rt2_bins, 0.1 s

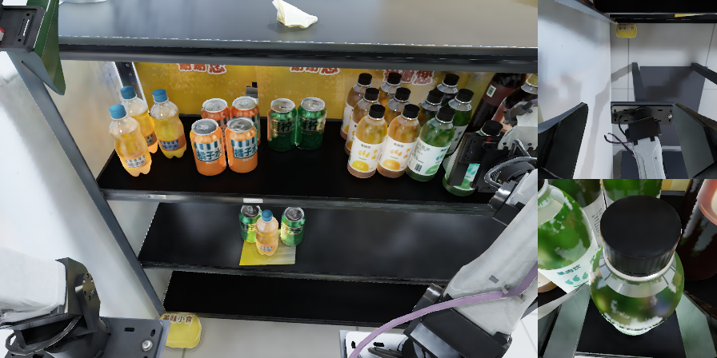R 352 -402 368, 97 3 -22, 3 -100 -1, 83. L 190 278 608, 46 0 -89, 1 -100 0, 87. Camera -139 -32 790, 71 4 -71, 6 -100 0

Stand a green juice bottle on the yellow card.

0 128 128 127 128 128 127 14 128 128 128 128 128 128 0
